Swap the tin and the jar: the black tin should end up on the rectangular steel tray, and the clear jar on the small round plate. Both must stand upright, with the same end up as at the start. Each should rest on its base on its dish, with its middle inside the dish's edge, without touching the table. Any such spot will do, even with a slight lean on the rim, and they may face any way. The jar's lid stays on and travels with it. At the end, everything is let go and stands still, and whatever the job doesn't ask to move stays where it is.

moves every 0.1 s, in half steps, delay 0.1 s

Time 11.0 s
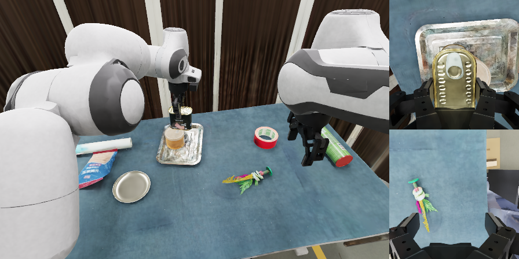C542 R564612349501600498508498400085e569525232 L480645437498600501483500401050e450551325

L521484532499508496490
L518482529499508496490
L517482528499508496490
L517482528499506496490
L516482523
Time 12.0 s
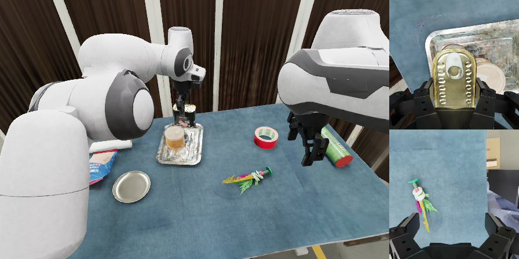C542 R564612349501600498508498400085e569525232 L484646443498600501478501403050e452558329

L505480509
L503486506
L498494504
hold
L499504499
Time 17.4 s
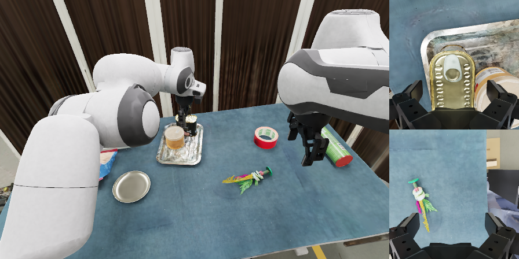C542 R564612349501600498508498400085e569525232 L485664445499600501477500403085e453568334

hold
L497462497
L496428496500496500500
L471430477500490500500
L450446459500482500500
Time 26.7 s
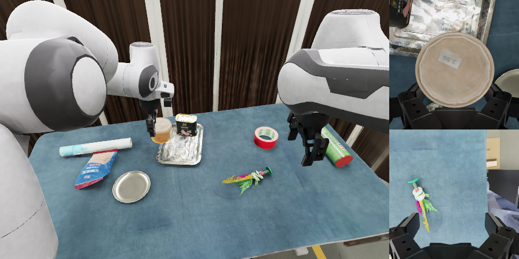C542 R564612349501600498508498400085e569525232 L454648413496600498504499400074e442533307

L473502428503502492490
L469498423503502492490
L466498420506502492490
L459498413506502492490
L468500426506502492490
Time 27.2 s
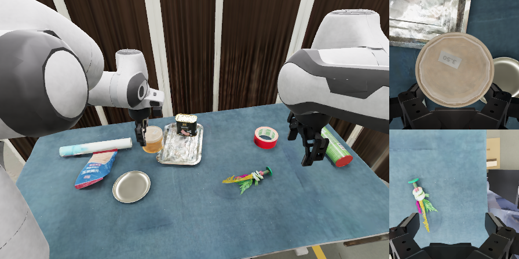C542 R564612349501600498508498400085e569525232 L446649400497600498503498400074e441527298

L464500422505500493490
L462498422505500493490
L455500414506500495490
L464500430506502495490
L461508427507502493490
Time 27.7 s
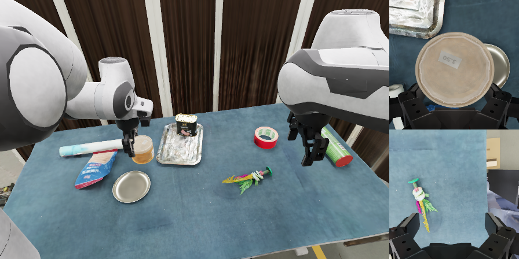C542 R564612349501600498508498400085e569525232 L439649388497600497503497400074e440523290

L461516427507502493490
L459522424507500493490
L467520436506500495490
L476528449506500495490
L485532462506500495490
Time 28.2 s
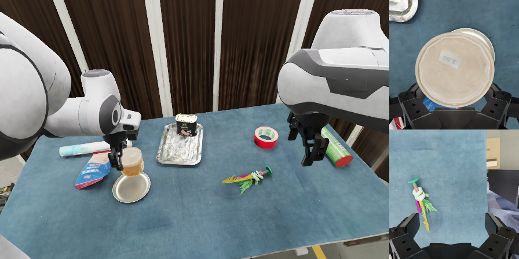C542 R564612349501600498508498400085e569525232 L431652376497600497503497400074e440521283

L490536474506500495490
L491536478506500495490
L491534484506502495490
L491532490506502495490
L492532491506500495490
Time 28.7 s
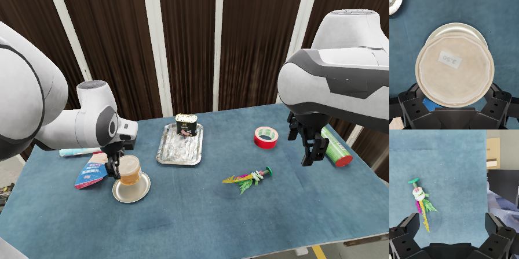C542 R564612349501600498508498400085e569525232 L429657371497600498503498400074e439521282

L492532494506500495490
L492534494504500496490
L490534495503500494490
L493530498503500494490
L493526501504500496490
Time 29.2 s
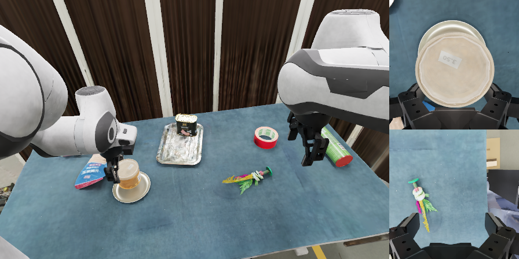C542 R564612349501600498508498400085e569525232 L428659370498600498503498400074e439521282

L494520503504500496490
L496518504504500496490
L496516504504500496490
L496516504504500496490
L496516501
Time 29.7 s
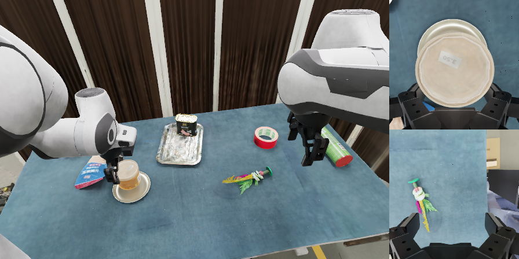C542 R564612349501600498508498400085e569525232 L428660370498600499503499400074e439521283

L497512500
L500508500
hold
hold
L501496501
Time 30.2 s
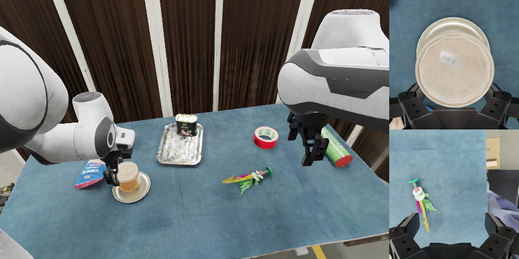C542 R564612349501600498508498400085e569525232 L427663370499600500503500400074e438522285

L501496501
L501496501
L501496501
L501496501
L501496501
L501496501
L501496501
L501512501
L501524501
L501534501
L500542500
L501544499
L500542497
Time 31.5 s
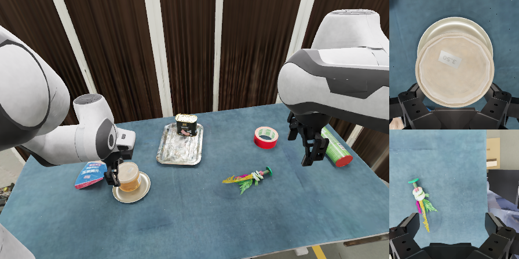C542 R564612349501600498508498400085e569525232 L427665370500600501503501400074e438522287

L499538499
L499534499
L497532500
L497528500
L497522500
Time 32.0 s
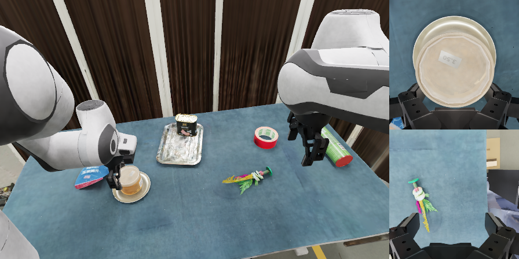C542 R564612349501600498508498400085e569525232 L428670370500600501503501400074e437524290

L497518500
L496514501
L496512501
L496510501
L496508501
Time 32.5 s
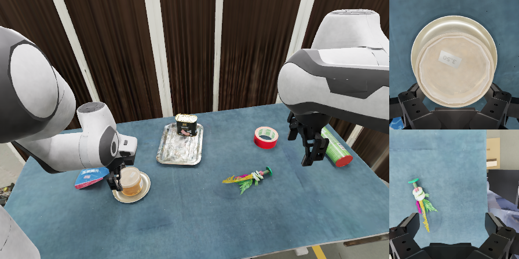C542 R564612349501600498508498400085e569525232 L428671370500600500503500400074e437524292

L496506501
L497502503
L498500504
L501498504
L503498503
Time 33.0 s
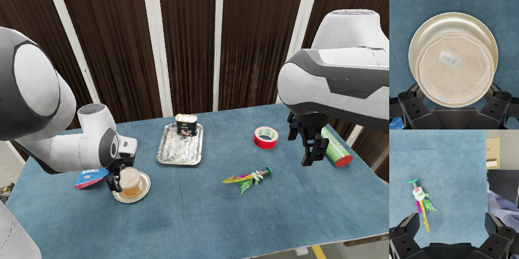C542 R564612349501600498508498400085e569525232 L427672370500600500503500400074e436525293

L501498501
hold
hold
hold
L500500497499500499514
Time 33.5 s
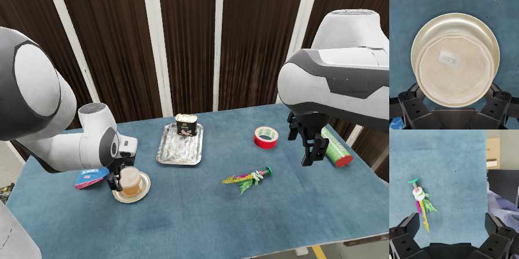C542 R564612349501600498508498400085e569525232 L427672370499600500503500400074e436525293

L500500497499502499511
L500500497499502499511
L500500497499502499506
hold
hold
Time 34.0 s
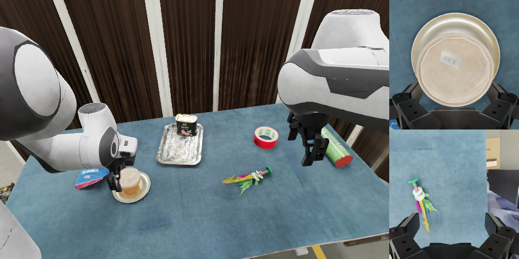C542 R564612349501600498508498400085e569525232 L427672370499600500503500400085e436525293

hold
hold
hold
hold
hold
L480466499
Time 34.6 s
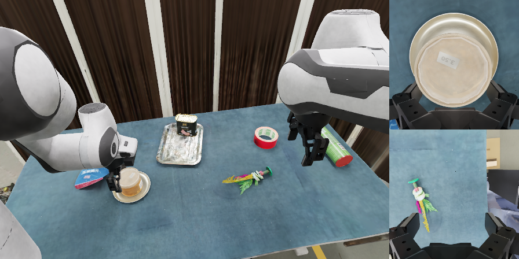C542 R564612349501600498508498400085e569525232 L427672370499600500502500400085e436525292

L460432498
L460396498
L468364497
L485386492
L499422490
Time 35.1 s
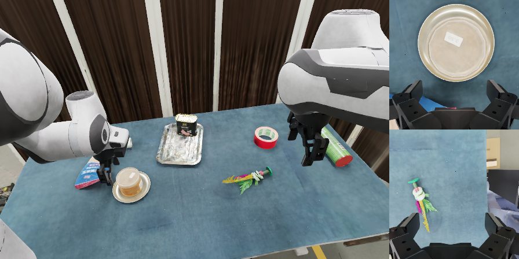C542 R564612349501600498508498400085e569525232 L421659372500600498502498400085e437522286

L505462485
L507490483
L508502482
L507502483
L506500486
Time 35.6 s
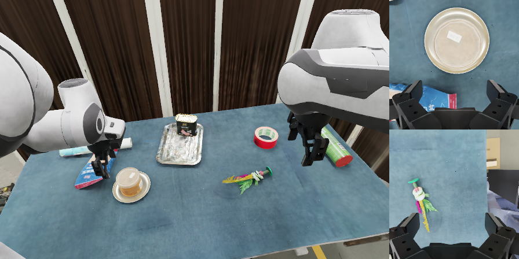C542 R564612349501600498508498400085e569525232 L421654371500600499502499400085e438520280

L506496492
L504492496
L503490500
L503492503
L501496501
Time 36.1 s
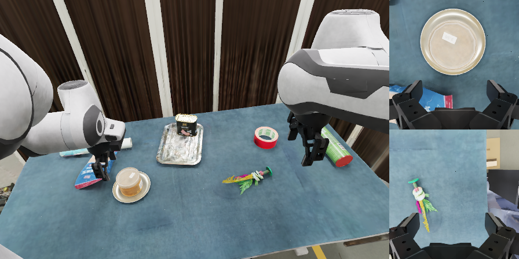C542 R564612349501600498508498400085e569525232 L422654370500600499503499400085e438520279

hold
hold
hold
hold
hold
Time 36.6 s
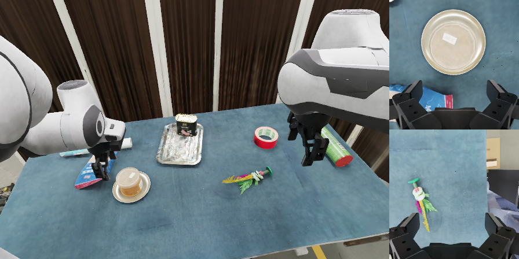C542 R564612349501600498508498400085e569525232 L422654370500600500502500400085e439520278

hold
hold
hold
hold
hold
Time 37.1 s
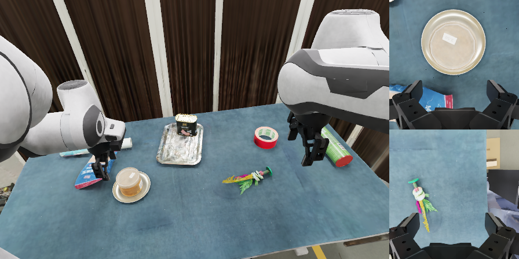C542 R564612349501600498508498400085e569525232 L422654370500600500502500400085e439520278

hold
hold
hold
hold
hold
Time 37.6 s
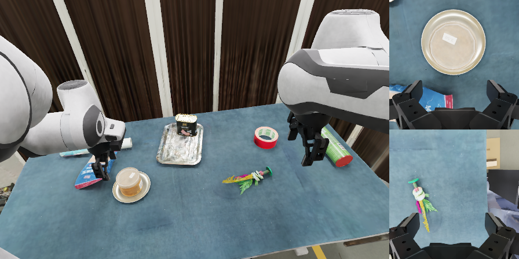C542 R564612349501600498508498400085e569525232 L422654370500600500502500400085e439520278

done
